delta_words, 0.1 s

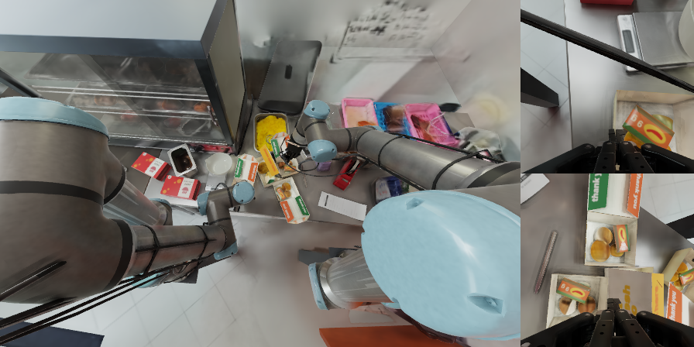R 108 703 368, -22 97 -9, -90 -24 -36, 0. L -136 828 213, -21 96 17, 23 -12 97, 3. Camera 866, -3 92 40, 100 3 0

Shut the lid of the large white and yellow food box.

R left 40 down 29 near 15 tipaway 0 close 1 L left 4 down 1 near 2 ccw 11 close 3
